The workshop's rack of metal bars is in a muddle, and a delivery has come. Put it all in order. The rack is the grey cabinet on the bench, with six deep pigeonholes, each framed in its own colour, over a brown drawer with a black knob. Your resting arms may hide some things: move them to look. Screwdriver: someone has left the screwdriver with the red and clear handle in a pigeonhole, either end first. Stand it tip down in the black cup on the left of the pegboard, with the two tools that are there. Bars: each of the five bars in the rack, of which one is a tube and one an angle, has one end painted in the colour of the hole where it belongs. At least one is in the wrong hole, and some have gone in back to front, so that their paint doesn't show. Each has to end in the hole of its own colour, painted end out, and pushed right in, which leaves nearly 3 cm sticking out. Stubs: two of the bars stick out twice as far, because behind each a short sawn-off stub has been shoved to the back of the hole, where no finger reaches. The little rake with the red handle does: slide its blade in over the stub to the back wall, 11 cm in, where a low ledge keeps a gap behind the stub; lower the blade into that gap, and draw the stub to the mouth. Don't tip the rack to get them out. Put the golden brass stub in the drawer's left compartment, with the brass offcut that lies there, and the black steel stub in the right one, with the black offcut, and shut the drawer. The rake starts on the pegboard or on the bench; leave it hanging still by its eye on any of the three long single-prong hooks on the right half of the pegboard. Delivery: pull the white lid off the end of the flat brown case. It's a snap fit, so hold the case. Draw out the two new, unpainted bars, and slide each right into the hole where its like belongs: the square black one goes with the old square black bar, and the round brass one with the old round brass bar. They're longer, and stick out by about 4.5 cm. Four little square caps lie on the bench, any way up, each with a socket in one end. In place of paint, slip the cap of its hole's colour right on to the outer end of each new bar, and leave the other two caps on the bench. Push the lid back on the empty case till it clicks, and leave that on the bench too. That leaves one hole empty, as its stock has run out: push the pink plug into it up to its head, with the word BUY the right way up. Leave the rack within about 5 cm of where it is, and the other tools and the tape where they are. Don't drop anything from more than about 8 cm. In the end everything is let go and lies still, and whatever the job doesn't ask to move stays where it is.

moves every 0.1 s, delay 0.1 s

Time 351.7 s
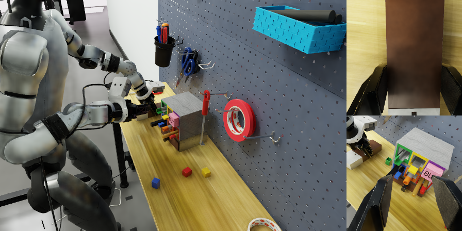C533 R478604421557532576582476449045e418591358 L482649483537591520545501411051e429582470

L499499506
L499499506
L499499506
L499499506
L499499506
L499499505
L499499504
L499499504
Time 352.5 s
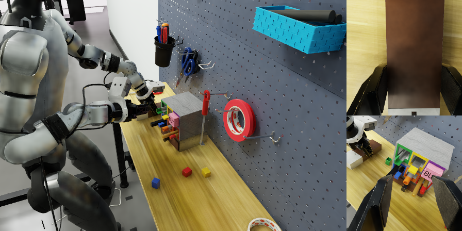C533 R478604421557532576582476449045e418591358 L482649483537591520546501411051e429582470

L499499504
L499499504
L499499504
L499499503
L499499503
L500499502
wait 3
L500499502
hold
R508511492498503505500 L500499501500500499514
R517521485496506509500 L500500501500500499510
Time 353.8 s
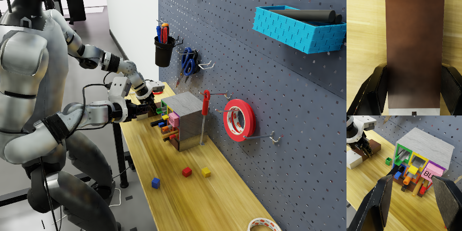C533 R479605421557532576582476448045e419591358 L482649484536591521546502411054e428582470

R522529480494508512500 L501499501500500499506
R523531478494508512500 L499491499
R523532477494508512500 L496484496
R524532477494509513500 L496479493
R524531477494509513494 L497477491
